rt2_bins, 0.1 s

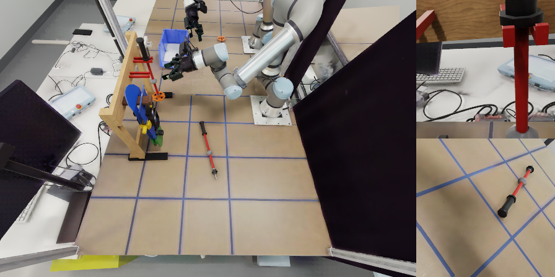R 516 76 306, -18 79 -59, 58 57 58, 87. L 663 410 338, 94 7 -34, 5 -100 -7, 88. Camera 453 1085 914, -2 -47 -88, -100 -1 3

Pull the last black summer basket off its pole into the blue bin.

0 128 128 128 128 128 128 0 126 139 118 140 139 128 0
